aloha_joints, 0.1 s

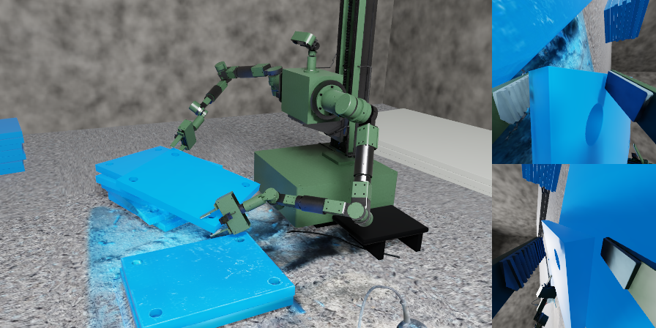R joints -16 28 -11 -102 38 9 119, 569 -348 278, 70 53 -48, -24 -47 -85, 71. L joints 65 58 -30 -97 8 36 -136, 557 244 145, 79 -36 -50, 39 -34 86, 77. Camera 938 1742 965, -32 -88 -34, -94 34 0
[1.134, 1.019, -0.517, -1.697, 0.142, 0.633, -2.372, 0.89, -0.272, 0.489, -0.184, -1.780, 0.659, 0.155, 2.069, 0.82]

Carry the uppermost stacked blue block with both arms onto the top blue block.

[1.129, 1.018, -0.512, -1.698, 0.127, 0.635, -2.371, 0.46, -0.210, 0.466, -0.256, -1.788, 0.691, 0.119, 2.051, 0.81]
